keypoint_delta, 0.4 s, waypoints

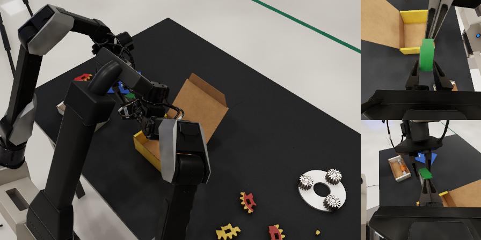R -143 785 753, -35 44 83, 92 0 39, 0. L -163 817 787, 46 65 -60, -79 -1 -62, 27. Camera 964, 0 76 65, 100 0 0

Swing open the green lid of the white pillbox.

R488476519500496502500496501 L500500500521500516479500484
